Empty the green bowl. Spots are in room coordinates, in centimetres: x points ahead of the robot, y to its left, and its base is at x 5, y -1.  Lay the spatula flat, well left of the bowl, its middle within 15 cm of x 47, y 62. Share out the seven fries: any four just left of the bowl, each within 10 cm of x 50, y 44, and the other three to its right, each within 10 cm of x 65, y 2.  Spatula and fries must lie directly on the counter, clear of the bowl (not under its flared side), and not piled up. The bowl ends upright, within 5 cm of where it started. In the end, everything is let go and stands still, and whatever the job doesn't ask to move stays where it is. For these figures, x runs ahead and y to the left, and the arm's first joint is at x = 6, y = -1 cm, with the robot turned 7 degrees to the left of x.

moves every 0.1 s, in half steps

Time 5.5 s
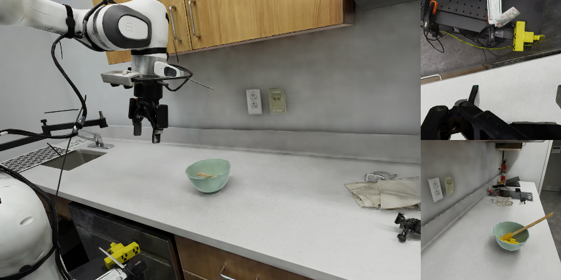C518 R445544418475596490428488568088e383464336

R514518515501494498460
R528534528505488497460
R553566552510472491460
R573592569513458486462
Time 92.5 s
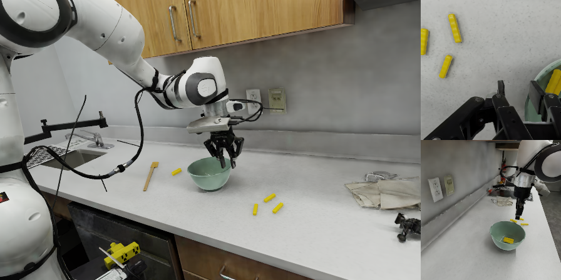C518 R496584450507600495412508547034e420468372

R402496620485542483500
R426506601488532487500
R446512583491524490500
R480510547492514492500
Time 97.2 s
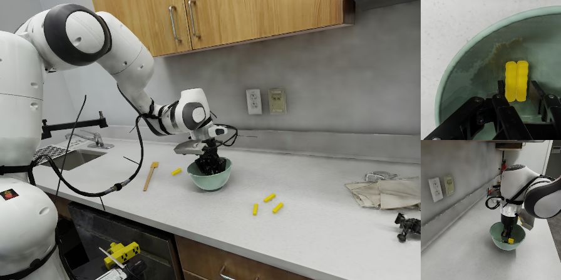C518 R485607465509599492424512563034e425476387

hold
hold
hold
hold
R501502502500500500467
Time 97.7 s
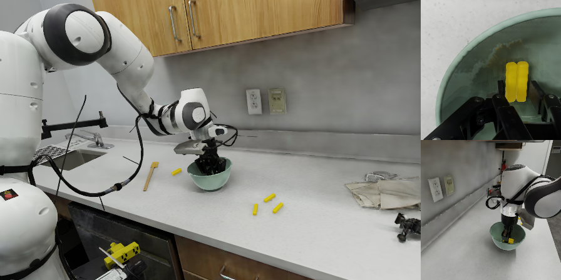C518 R485607465509599492423512563034e425476387

R501502502500500500467
R501502502500500500469
R501502502500500500479
R501502502500500500479
R500502500500500500479
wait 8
R499472502
R495442505
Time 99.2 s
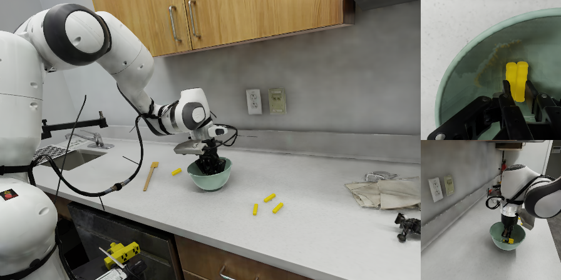C518 R485607465509599493423512563022e424476386

R492390508
R486344510
R470344529501500502490
R457362547
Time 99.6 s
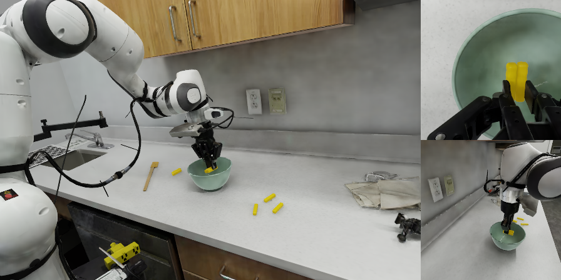C518 R483589468509599494423511563022e420472381

R429414583505500503490
R409458614507500504490
R396492638508504506490
R391508650508504506490
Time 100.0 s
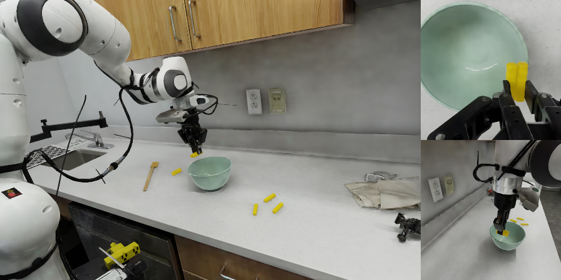C518 R469581483507600500422505562022e417471382

R410546641508506506490
R427578628507506504490
R458616596507508502490
R480640570504508501490
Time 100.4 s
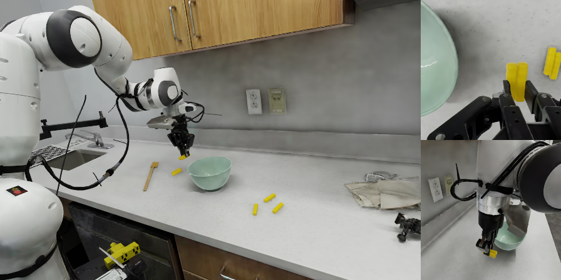C518 R456591498503600504421500562022e418477391

R497628544502506501490
R506604531
R511568524501506498490
R512540522501506496490
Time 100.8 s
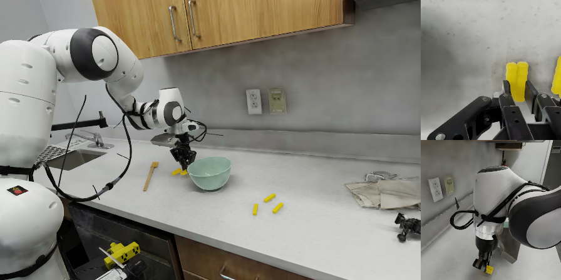C518 R455607501501600504422498562022e421484399

R513516519501506496490
R513504517500504494490
R512500515500504494490
R512500513500504494490
